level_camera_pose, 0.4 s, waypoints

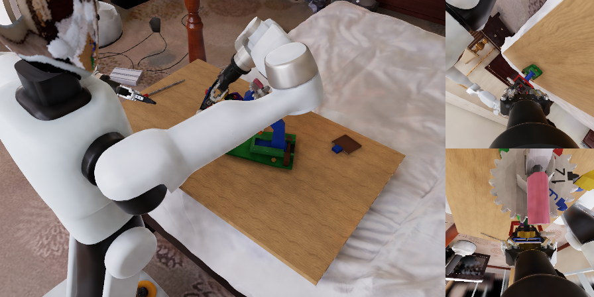R -51 719 969, -58 80 14, -23 0 -97, 88. L -241 758 1005, 93 17 -33, 13 67 73, 30. Camera 1003, 0 70 72, 100 0 0
R487680492442580514477500403088 L440689501593517467513567573030

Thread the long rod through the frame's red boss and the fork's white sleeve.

R487680492442580514477500403047 L435693505598510483501583556030
